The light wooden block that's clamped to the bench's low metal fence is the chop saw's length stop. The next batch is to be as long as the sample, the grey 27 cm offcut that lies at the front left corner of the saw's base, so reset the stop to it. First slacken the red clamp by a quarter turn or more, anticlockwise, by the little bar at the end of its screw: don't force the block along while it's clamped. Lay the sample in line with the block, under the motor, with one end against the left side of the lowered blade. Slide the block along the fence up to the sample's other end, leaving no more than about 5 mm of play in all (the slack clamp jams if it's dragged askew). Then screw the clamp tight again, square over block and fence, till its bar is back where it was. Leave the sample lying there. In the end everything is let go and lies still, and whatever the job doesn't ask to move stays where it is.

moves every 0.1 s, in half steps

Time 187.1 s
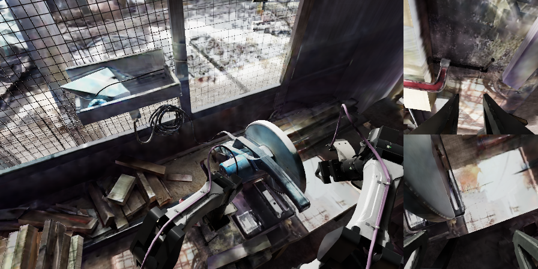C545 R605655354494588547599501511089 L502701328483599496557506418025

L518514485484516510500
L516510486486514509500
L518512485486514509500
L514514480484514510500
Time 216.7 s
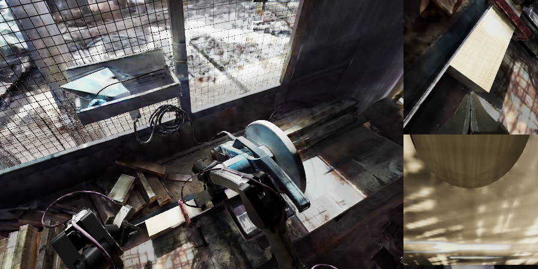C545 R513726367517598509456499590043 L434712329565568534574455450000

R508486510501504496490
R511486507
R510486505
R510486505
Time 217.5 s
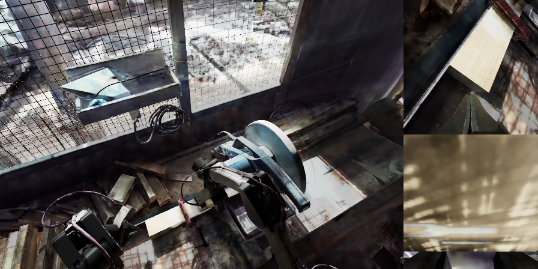C545 R514725368518598509457500590043 L434712329565568534574455450000

R505496502
hold
hold
hold
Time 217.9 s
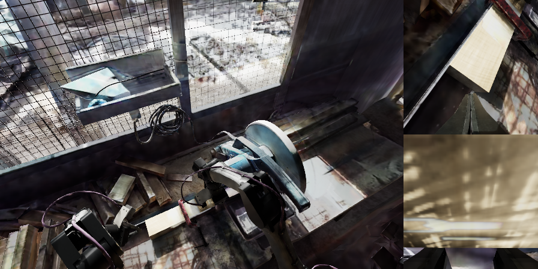C545 R514725368519598509457500590043 L434712329565568534574455450000

hold
R501502504
R506504504498500501490
R511506507
R513508508
R510508505
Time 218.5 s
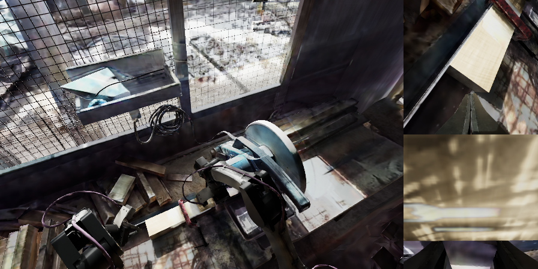C545 R515725369519598509458500591043 L434712329565568534574455450000

R505508502
R505508502
R505508502
R505508502
R505508502
R504508501
R503508501
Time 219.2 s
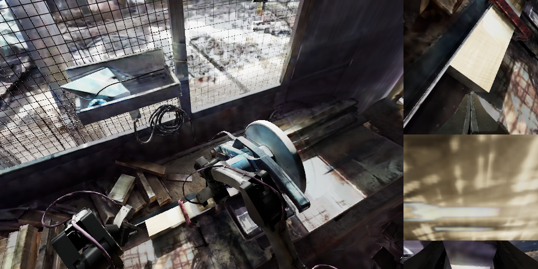C545 R515725369519598508458500591043 L434712329565568534574455450000

R504508501
R504508501
R504506499
R504504499
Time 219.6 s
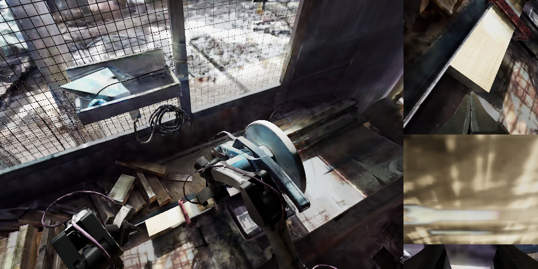C545 R515725369518598508457500590043 L434712329565568534574455450000

R504504499
R506502498
R504502499
R504502499
R504502499
R504502499
R504500499
R504500499
R504500499
R504500499
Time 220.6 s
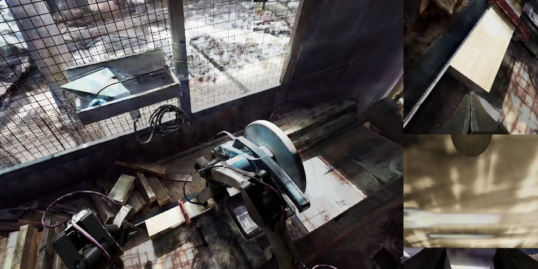C545 R515726369518598508457500590043 L434712329565568534574455450000

R504500499500500500539
R504500499500500500539
R502500499500500500532
hold
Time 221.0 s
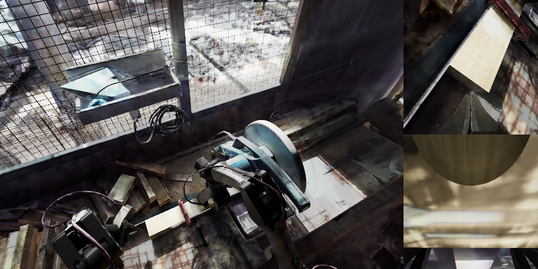C545 R516726370520598509457500590080 L434712329565568534574455450000

R499500496
R499500496
R499500496
R481480488
R465460479
R449440471
R431424467
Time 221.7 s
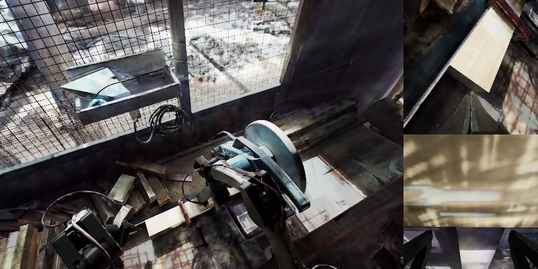C545 R516722369522597509458502591080 L434712329565568534574455450000

R422412449500512511500
R425406427496524514500
R440394404493542517500
R452376394494556524500
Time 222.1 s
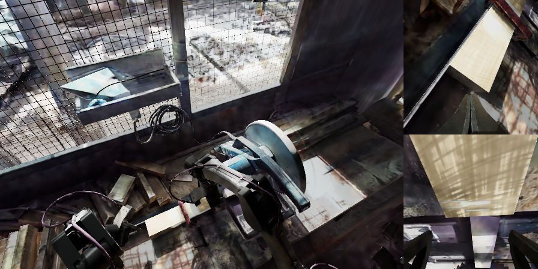C545 R510713362524597505469502595080 L434712329565568534574455450000

R466374399499564532483
R473380408503566539483
R487402415505568543490
R494424417503566544500
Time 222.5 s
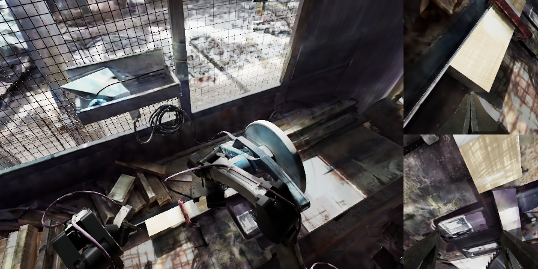C545 R512698350515599502501497600063 L434712329565568534574455450000

R493436426503566545500
R488434436507566550500
R490434453510566552500
R493434462512566551500
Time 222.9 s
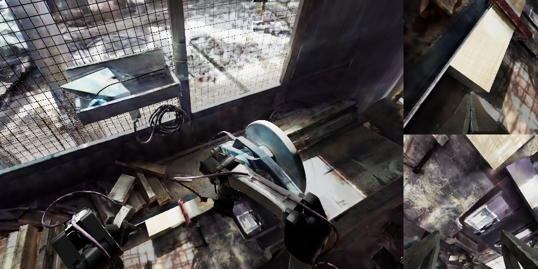C545 R518691340503600503534496594063 L434712329565568534574455450000

R498442477515566548500
R504448488517566543500
R508452497519566540500
R510452503520566538500
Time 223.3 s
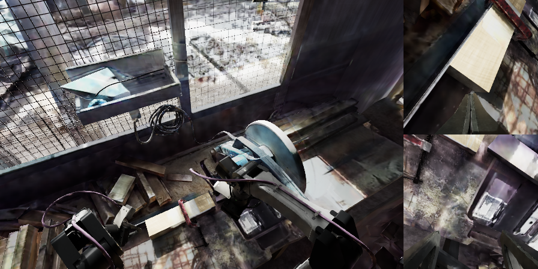C545 R526687338495599511564495576063 L434712329565568534574455450000

R494460506516546533500
R479466505514526527500
R466472506510510522500
R465476504509502520500
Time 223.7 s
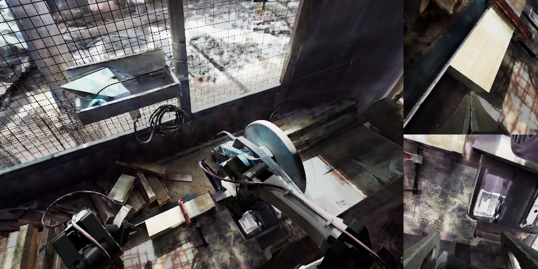C545 R528686338492599515576496565063 L434712329565568534574455450000

R465474502509498520500
R465474502509496518500
R471476502508496516500
R476482498505496513500
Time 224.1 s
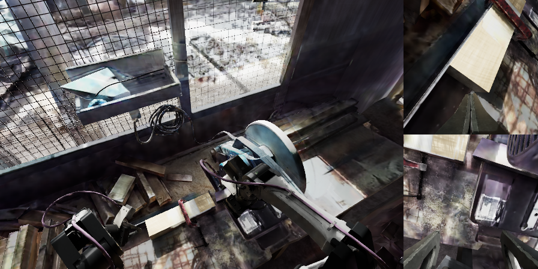C545 R527684339488598518577498564063 L434712329565568534574455450000

R482488498503496509500
R489492498
R496496499
hold
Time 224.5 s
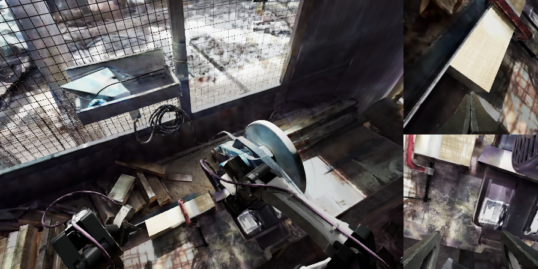C545 R525683339484597519576500565063 L434712329565568534574455450000

hold
hold
L505528502499498496500
L508554504499498492500
L510552503499498490500
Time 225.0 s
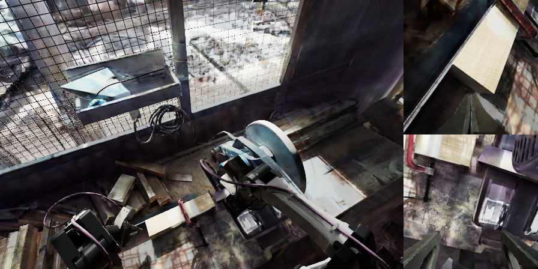C545 R525683339484597519576500565063 L435716329566567534573453450000

L519550506499498490500
L524538513502496495500
L520526510
L527520511
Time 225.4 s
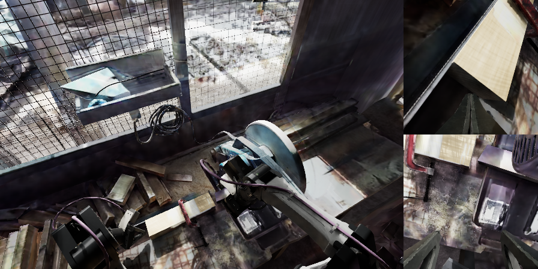C545 R525683339484597519576500565063 L437722330567565535572451451000

L527512516
L526508512
L526504512
L527500511
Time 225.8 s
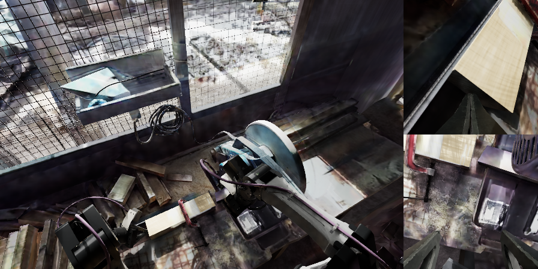C545 R525682339484597519576500565063 L439724332566566536573452453000

L534496511
L533492509
L537490508502504493500
L541490509502504493500
